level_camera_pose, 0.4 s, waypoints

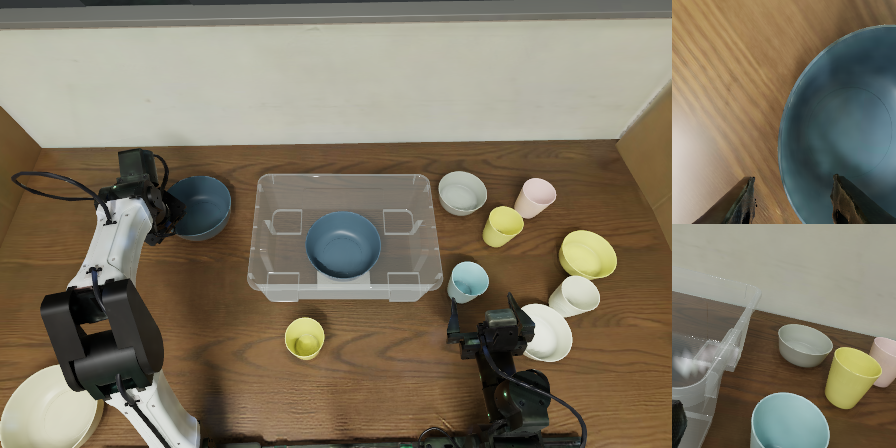R 268 701 231, -2 8 100, 97 -23 3, 93. L -363 766 429, -21 91 35, 56 -18 81, 37. Camera 883, 1 87 49, 100 -1 0
R567675308498508600597477503093 L409691357479591535556482581037

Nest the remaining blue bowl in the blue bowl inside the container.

L407703359479592534556483581038
